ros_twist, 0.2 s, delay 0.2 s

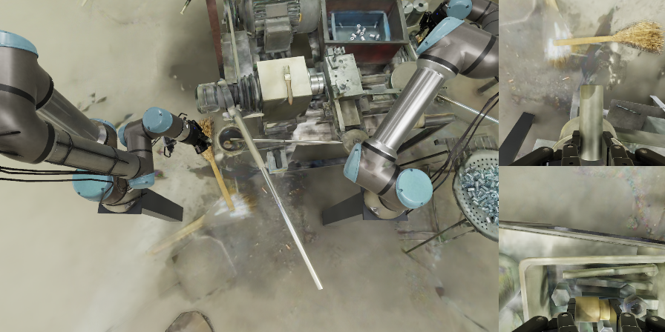R 768 -766 746, -4 14 -99, -96 -29 0, 38. L 212 184 811, 13 -35 -93, 94 33 0, 26. Camera -184 -7 1885, 27 2 -96, 3 -100 -1

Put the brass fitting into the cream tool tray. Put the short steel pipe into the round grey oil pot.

right_twist: {linear: {x: 0.000, y: 0.000, z: 0.000}, angular: {x: 0.00, y: 0.00, z: 0.00}}
right_gripper: {position: 0.052}
left_twist: {linear: {x: 0.037, y: -0.047, z: 0.031}, angular: {x: -0.39, y: -0.19, z: 0.35}}
left_gripper: {position: 0.000}
